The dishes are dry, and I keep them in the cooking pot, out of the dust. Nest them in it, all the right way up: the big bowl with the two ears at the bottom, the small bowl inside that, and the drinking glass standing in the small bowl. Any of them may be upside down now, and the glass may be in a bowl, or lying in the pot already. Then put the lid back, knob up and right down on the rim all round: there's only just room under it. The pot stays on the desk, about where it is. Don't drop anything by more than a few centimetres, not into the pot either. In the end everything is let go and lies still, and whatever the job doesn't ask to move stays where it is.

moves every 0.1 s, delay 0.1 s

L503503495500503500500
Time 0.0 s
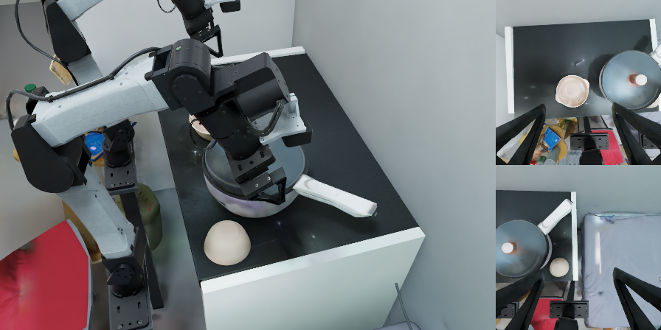C544 R511632380546588511526498403098 L483633493544589513524502403098

L505505490500506501500
L513512475500516501493
L520517463500525501493
L524522453500531502490
L526523448499534502493
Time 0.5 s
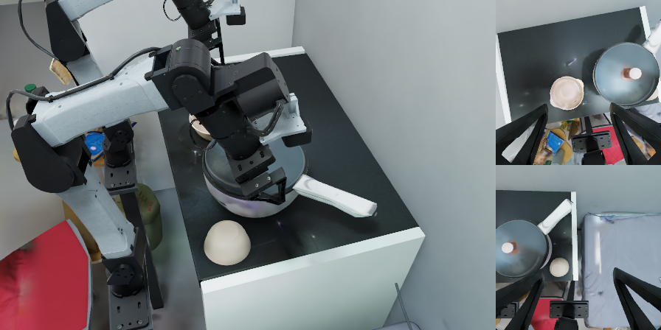C544 R511632380546588511526498403098 L487638485543590506507503400090

L527525445499536502491
L527527444499536502494
L527527442499536501490
L528527440498536501493
L527527440498535501491
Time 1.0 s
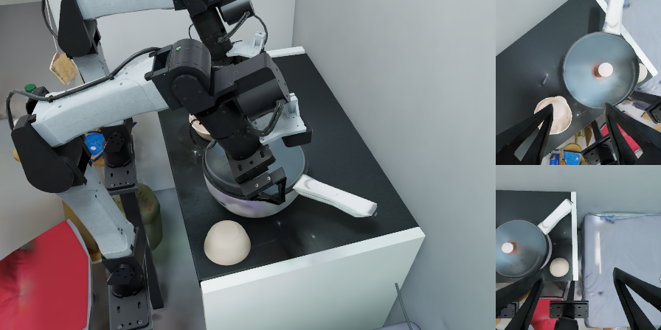C544 R511632380546588511526498403098 L498649463537592487462502408075

L526527441498535500494
L520518454497527499495
L515509467497520498500
L510498481497512496500
L509492488497507495500
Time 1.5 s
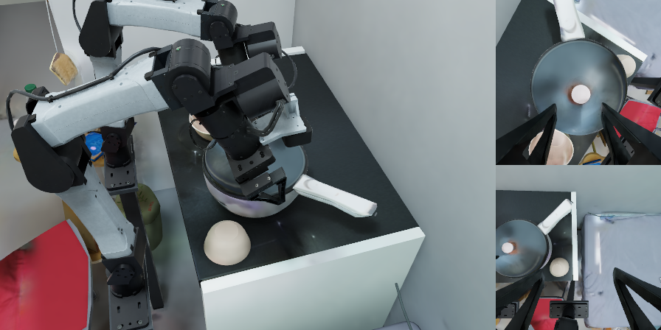C544 R511632380546588511526498403098 L505661445526593474433498426066

L507490492497505495500
L507490493498503496500
L507490493498503496500
L507490493498503496500
L506493495498502497500
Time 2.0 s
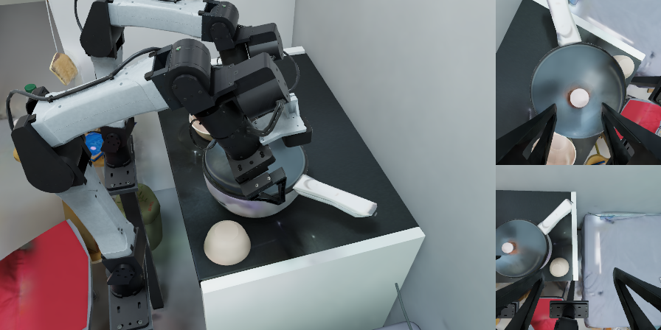C544 R511632380546588511526498403098 L506660444526593473430499429066

L503496496
L502499498
hold
hold
hold
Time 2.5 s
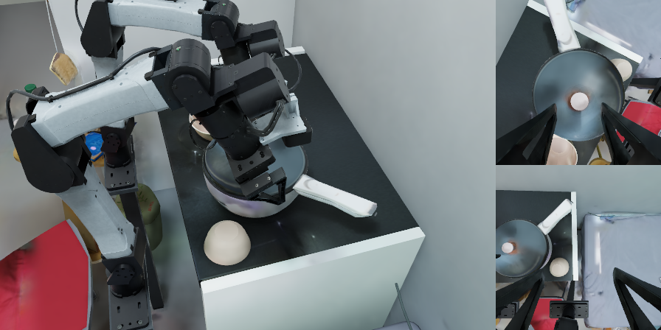C544 R511632380546588511526498403098 L507658443528592471429499430066

hold
L500506500
L500512499
L497526499
L491539498500500504500
L489538499500499505500
L489530500500499504500
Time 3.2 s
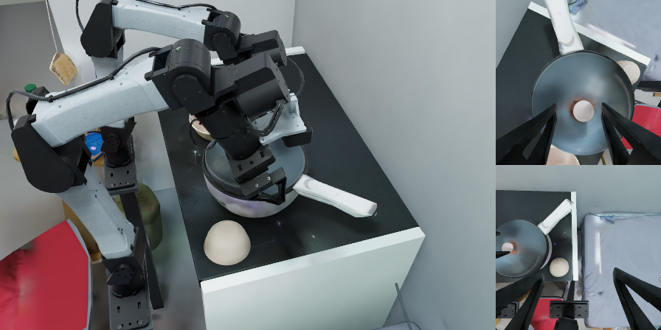C544 R511632380546588511526498403098 L509665442530591470428501430066

L490521501500499503500
L490516501500499503500
L490511501
L491508501
L491506501
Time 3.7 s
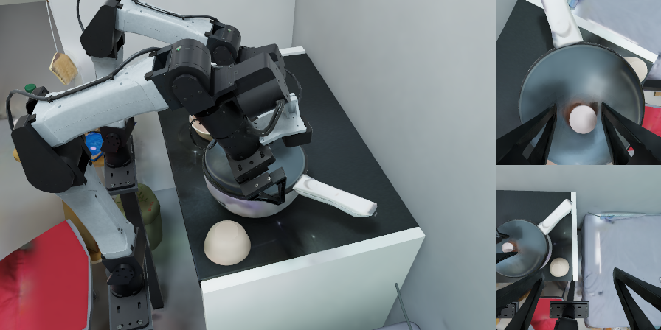C544 R511632380546588511526498403098 L509671442529591470428501431066

L491505501
L491505501
L491505501
L493502501
L496498501
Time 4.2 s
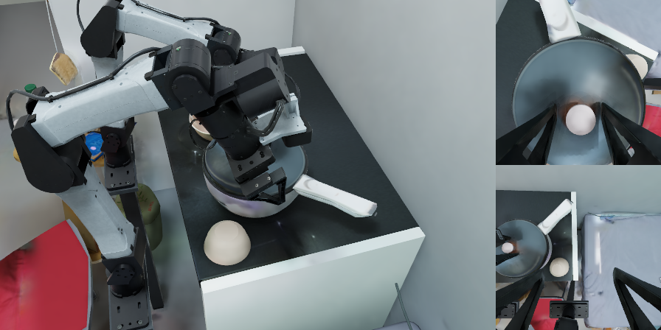C544 R511632380546588511526498403098 L507673442527592471428499431066

L498497500
L499498500
hold
hold
hold
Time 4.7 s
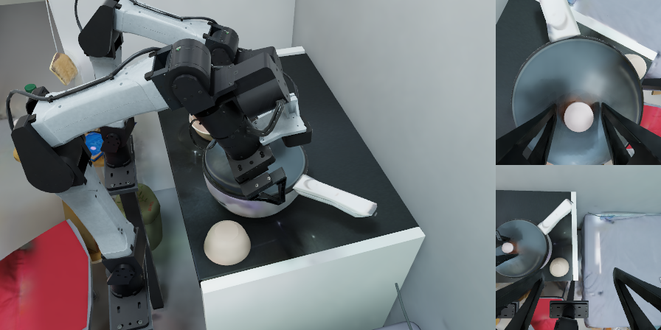C544 R511632380546588511526498403098 L507672442528591470429499430066

hold
L500500500500500500460
L500500500500500500460
L500500500500500500474
L500500500501500500483
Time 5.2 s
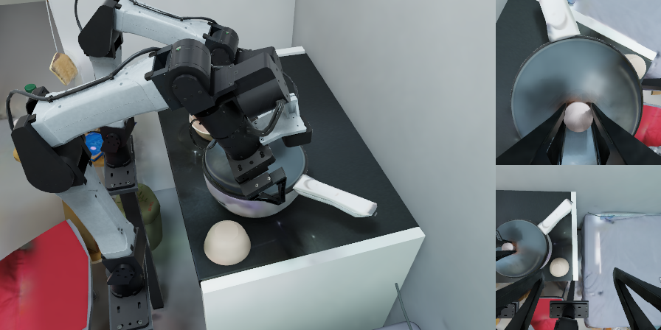C544 R511632380546588511526498403098 L506672442528591470429499430036

L500500500501500500483
L500500500501500500483
L500494500
L500487501
L504475506500497499490
L510463512500494496490
L522459531500484493490
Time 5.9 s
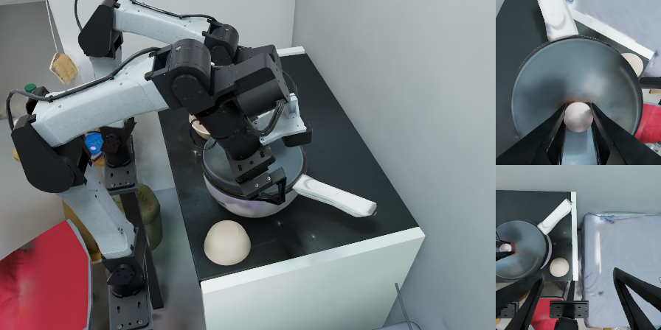C544 R511632380546588511526498403098 L505670442525592471429497430036

L536456548500476488490
L542458564501469486490
L541463569501467487490
L543467572500466486490
L545468576500465486490
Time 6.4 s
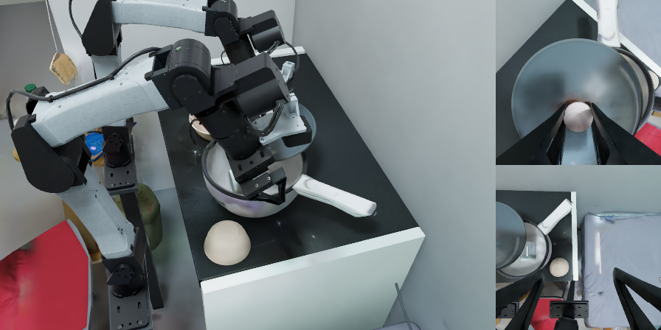C544 R511632380546588511526498403098 L515659460541589481454503411036

L544476577500465489490
L541481576500466490490
L540493575499468492490
L539502575499468494490
L533519566498473499490
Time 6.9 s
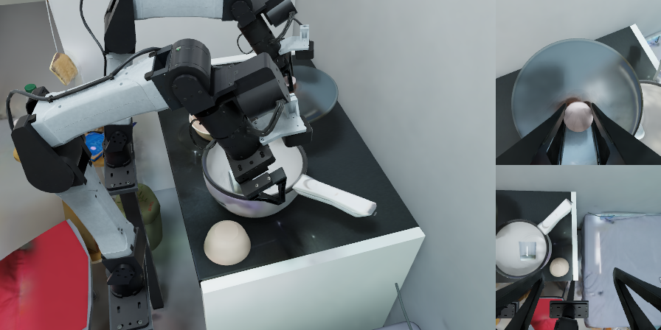C544 R511632380546588511526498403098 L531657489554584502498504400036

L528532557498477502490
L521545545498482505490
L519553538498486507490
L515551531499489506490
L513547528500491504490
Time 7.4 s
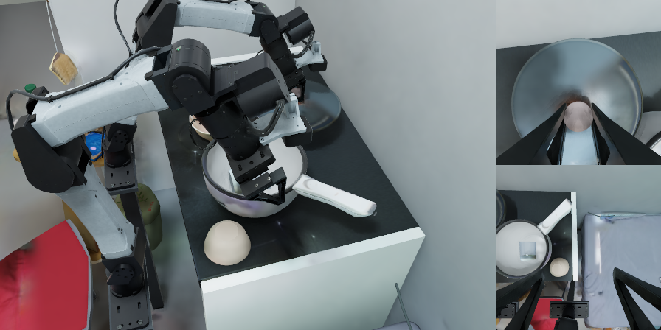C544 R511632380546588511526498403098 L537679501542591507517499402036

L511535524501493501490
L506531520502495500490
L502526517502496500490
L499524515502496501490
L499517514502496501490
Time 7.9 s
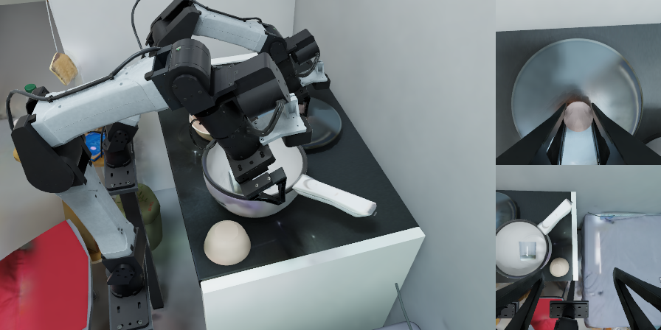C544 R511632380546588511526498403098 L540693504540592507521498402036

L500512515502497500490
L500507515502497500490
L500505515502497500490
L500505515502497500490
L500505514502497500490
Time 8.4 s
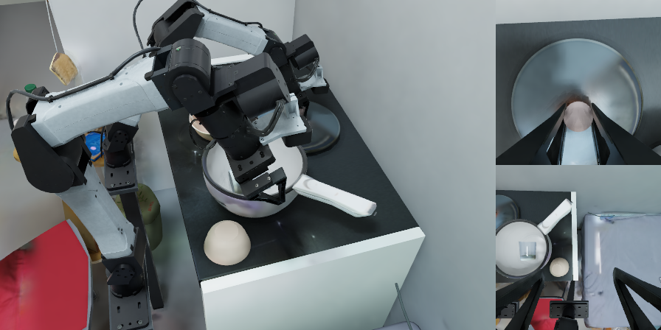C544 R511632380546588511526498403098 L540696504539592507522499402036

L500505514502497500490
L500504515502497500490
L500503513502497500490
L501501509
L502498504
L502497501
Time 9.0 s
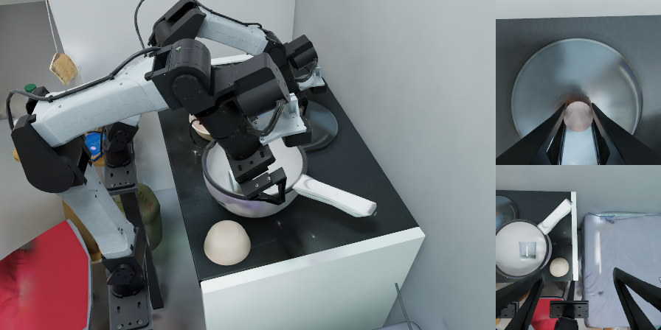C544 R511632380546588511526498403098 L539698507538592510524500403036

L503497500
L502497499
L502497500
L502497500
L502497500
L502497500
L502497500
L502497500
L502498500
L502497500
L502498500
L502498500
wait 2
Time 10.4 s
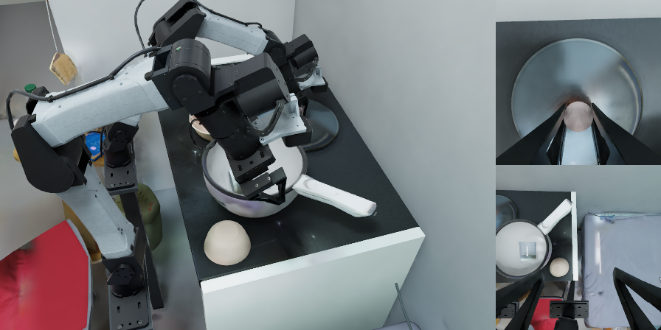C544 R511632380546588511526498403098 L540697508539592510525500403036

hold
hold
L500500499500501500527
L500500499500501500527
L499501499500500501518
L494506497
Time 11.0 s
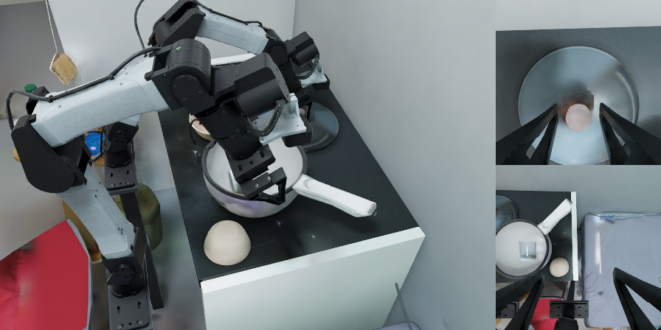C544 R511632380546588511526498403098 L541696508541591511525501403061

L494507497
L494507497
L494502498
L495497498
L498483499
L501468501
L502452497500500498500
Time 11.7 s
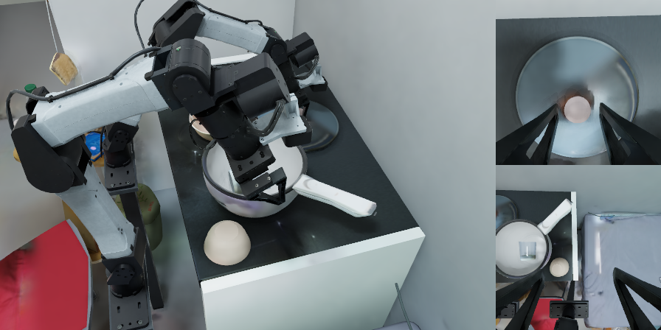C544 R511632380546588511526498403098 L539695507536593509525500403061

L499443491500500498500
L492442477499500501505
L487442465499500502505
L480449450498500505508
L474455442497499507506
